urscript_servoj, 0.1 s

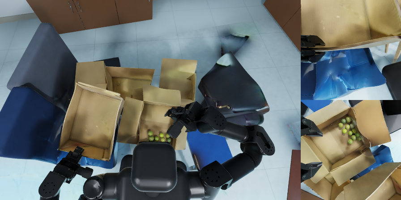R joints -63 -63 50 -145 -4 24 83, 329 -105 476, 20 38 -90, 55 72 42, 57. L joints 86 25 67 -143 -43 -28 -38, 186 437 301, 59 -1 -81, -72 46 -52, 13. Camera 23 6 1370, 43 0 -90, -1 -100 0
servoj([-1.0912, -1.1048, 0.8646, -2.5260, -0.0637, 0.4186, 1.4476]) # right
rq_move(116) # right
servoj([1.5012, 0.4289, 1.1651, -2.4976, -0.7509, -0.4950, -0.6657]) # left
rq_move(224) # left

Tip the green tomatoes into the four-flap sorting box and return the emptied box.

servoj([-1.0922, -1.1050, 0.8653, -2.5260, -0.0639, 0.4185, 1.4474]) # right
servoj([1.4998, 0.4111, 1.1200, -2.4286, -0.7808, -0.5110, -0.6461]) # left
rq_move(255) # left
